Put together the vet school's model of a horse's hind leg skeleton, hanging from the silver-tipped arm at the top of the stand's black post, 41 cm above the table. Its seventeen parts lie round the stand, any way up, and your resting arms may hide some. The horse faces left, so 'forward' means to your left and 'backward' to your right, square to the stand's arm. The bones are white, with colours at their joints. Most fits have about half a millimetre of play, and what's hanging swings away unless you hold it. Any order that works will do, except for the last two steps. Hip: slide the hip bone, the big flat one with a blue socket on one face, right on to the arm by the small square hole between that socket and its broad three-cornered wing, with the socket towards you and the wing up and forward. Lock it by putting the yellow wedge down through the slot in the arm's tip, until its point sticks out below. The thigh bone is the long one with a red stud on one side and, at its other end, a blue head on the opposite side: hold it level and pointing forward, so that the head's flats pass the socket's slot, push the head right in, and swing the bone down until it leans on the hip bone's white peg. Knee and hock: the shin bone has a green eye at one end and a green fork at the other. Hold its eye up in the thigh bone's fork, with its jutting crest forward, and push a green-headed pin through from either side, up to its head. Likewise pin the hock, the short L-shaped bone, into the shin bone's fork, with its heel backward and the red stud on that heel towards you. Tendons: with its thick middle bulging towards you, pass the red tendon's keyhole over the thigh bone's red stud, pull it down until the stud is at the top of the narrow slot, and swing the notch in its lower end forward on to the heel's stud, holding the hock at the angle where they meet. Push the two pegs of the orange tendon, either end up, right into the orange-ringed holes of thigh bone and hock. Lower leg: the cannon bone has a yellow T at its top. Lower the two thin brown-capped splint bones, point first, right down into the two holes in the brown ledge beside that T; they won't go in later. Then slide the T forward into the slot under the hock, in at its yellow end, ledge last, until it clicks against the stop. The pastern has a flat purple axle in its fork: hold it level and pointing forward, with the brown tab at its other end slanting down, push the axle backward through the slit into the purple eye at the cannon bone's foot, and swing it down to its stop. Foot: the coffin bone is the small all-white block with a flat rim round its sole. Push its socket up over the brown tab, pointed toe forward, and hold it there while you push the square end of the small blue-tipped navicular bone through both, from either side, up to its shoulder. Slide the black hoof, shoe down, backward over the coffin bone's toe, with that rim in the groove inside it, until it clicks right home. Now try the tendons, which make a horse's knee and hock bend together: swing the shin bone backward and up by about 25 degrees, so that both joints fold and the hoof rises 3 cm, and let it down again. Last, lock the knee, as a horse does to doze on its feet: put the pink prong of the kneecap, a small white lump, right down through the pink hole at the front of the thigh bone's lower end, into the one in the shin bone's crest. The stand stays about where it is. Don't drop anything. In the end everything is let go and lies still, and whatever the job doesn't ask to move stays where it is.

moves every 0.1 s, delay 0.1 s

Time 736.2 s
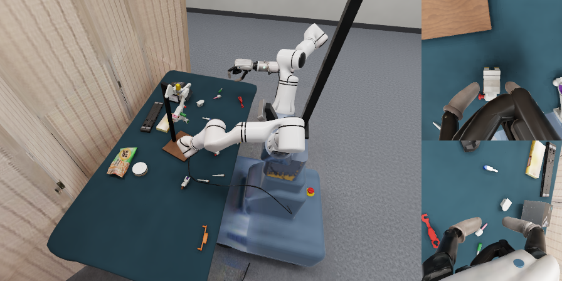C550 R531704541446582482416447511029e633640536 L498747457502600498567500574032e503654390

L500501500
hold
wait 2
L500507500
L500513500
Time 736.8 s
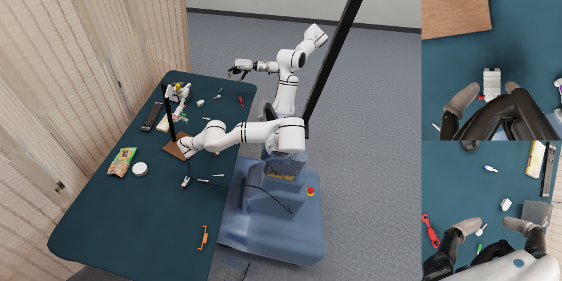C550 R531704541446582482416447511029e633640536 L498747457502600498567500574032e503656390

L502517498
L502517499
L502517499
L502516499
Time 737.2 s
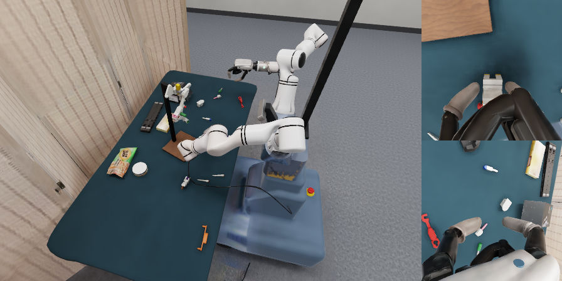C550 R531704541446582482416447511029e633640536 L498753457502600498567500574032e505662391

L502510499499500500464
L501504500500500500464
L500500500500500500483
L500500499500500500483
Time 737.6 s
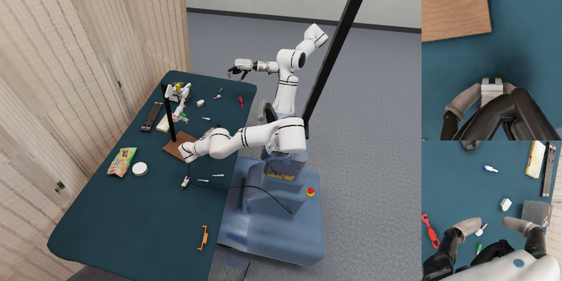C550 R531704541446582482416447511029e633640536 L498757457502600498567500574023e507667391

L500501499500500500483
L499494500
L500488500
L499471501
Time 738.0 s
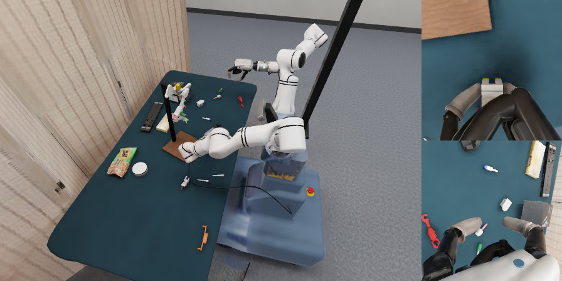C550 R531704541446582482416447511029e633640536 L498756456502600498567500574023e507666391

L498458501
L496469502
L496488502
hold
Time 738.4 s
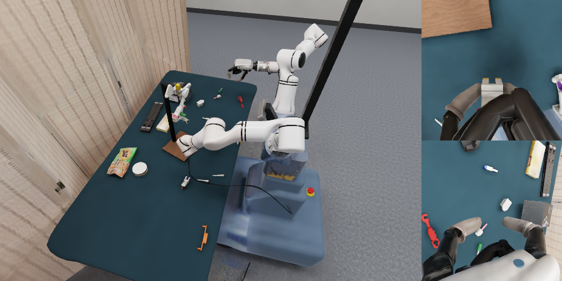C550 R531704541446582482416447511029e633640537 L498744456502600498567500574023e502652390

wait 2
R490507510502502496500
R479514519505504492500
R469517526507506489500
R466519529508508488500
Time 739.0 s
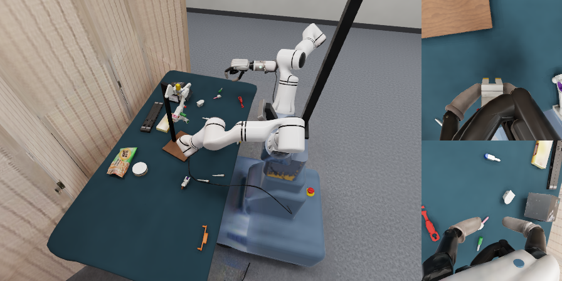C550 R526708547452587490413453512029e630642538 L498744456502600498567500574023e502652390

R467518529507508488496
R469517526506508488500
R474517524506508488500
R477518521504509489500
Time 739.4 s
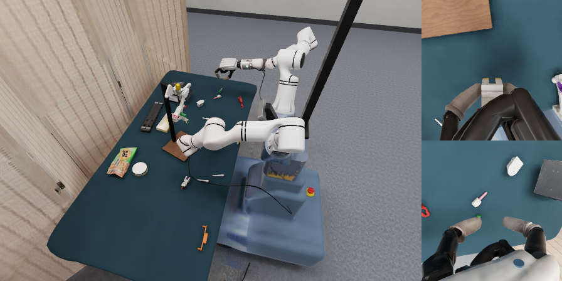C550 R515716561469595510407468515029e623648543 L498744457502600498567500574023e502652390

R484520523505509488500
R489521525507509488500
R496524524508509488500
R500527523508509488500
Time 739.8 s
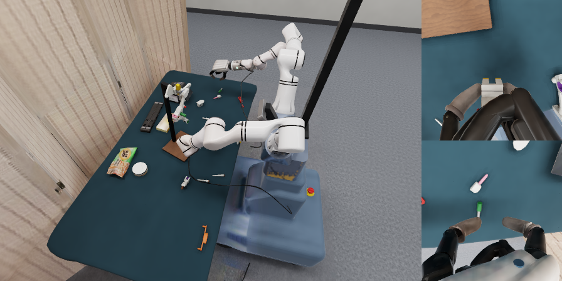C550 R510723570486597522405481523029e608646550 L498744457502600498567500574023e502652390

R505534523509508487500
R507540521509508487500
R508540516507507489500
R507536513505506492500
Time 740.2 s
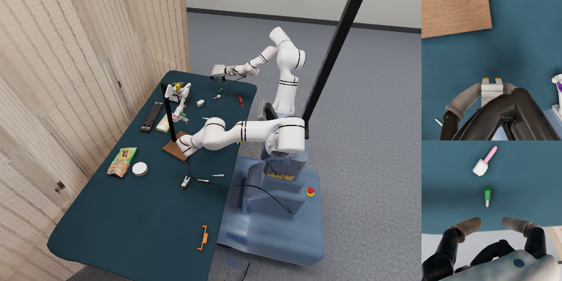C550 R513738581510593537406496534029e592652551 L498744457502600498567500574023e502652390

R503528507503503496500
R500523502
R498517499
R499515499
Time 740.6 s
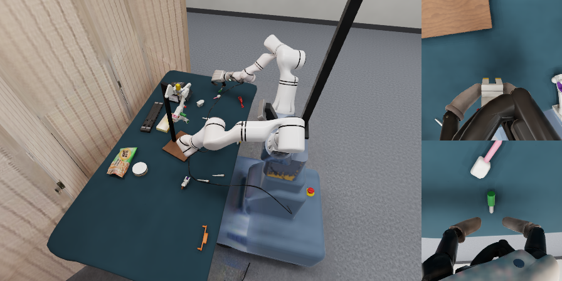C550 R514749585516590540408500538029e587660549 L498744457502600498567500574023e502652390

R499511499
R499509499
R499505498
R499502498e496498500
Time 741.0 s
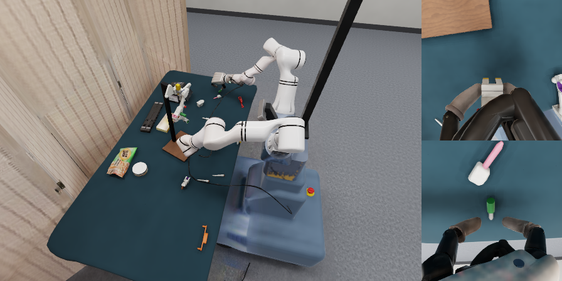C550 R514753585516590540407500538029e587663548 L498744457502600498567500574023e502652390

R499500498e496497501
R498499500
hold
hold
